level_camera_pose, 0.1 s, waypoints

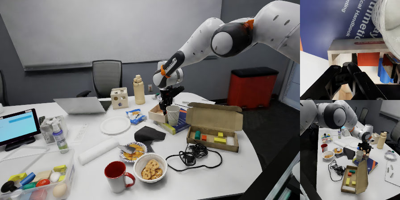R 76 519 926, 1 100 -1, -60 0 -80, 46. Camera 615, -3 42 91, 100 8 0
R519630482501600499440500420046

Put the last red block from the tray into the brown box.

R519635483500600500439500421046
